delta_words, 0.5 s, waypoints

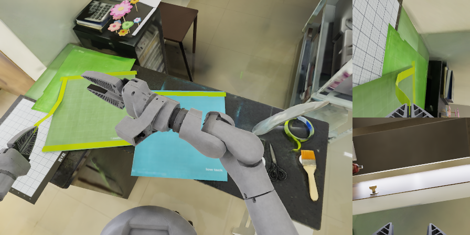R -236 396 304, -89 0 45, 8 -98 16, 35. L -526 605 267, -4 34 94, -1 -94 34, 1. Camera 707, -4 89 45, 100 5 0

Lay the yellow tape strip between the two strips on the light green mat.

R right 0 open 2 L left 1 down 49 near 14 tipnear 7 close 1
